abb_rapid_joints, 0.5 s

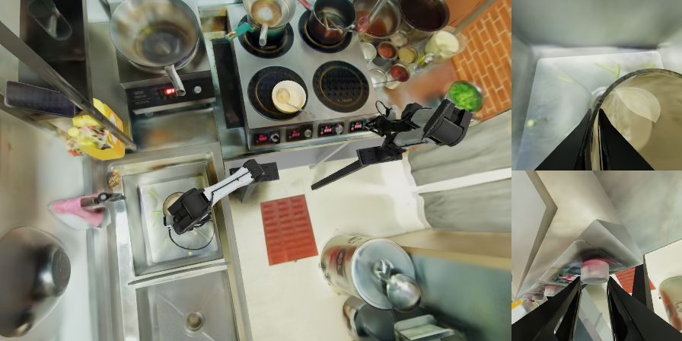R joints -41 76 11 -20 -31 -1, 157 -322 304, 39 34 -86, -51 -69 -51, 37. L joints 116 158 56 48 18 19, -132 691 120, 3 63 -77, 100 0 4, 11. Camera -212 437 1382, 21 -14 -97, -18 -98 10
T_ROB_R: MoveAbsJ [-40.8,75.8,11.1,-20.5,-30.7,-1.1], vmax, fine, tool0;
T_ROB_R: g_MoveTo 36.6;
T_ROB_L: MoveAbsJ [115.7,158.0,55.9,47.9,17.7,19.2], vmax, fine, tool0;
T_ROB_L: g_MoveTo 10.7;

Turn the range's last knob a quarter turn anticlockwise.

T_ROB_R: MoveAbsJ [-40.5,75.4,11.0,-19.6,-30.2,-0.9], vmax, fine, tool0;
T_ROB_R: g_MoveTo 22.5;
T_ROB_L: MoveAbsJ [115.6,165.0,59.8,51.6,17.4,19.2], vmax, fine, tool0;
T_ROB_L: g_MoveTo 0.0;
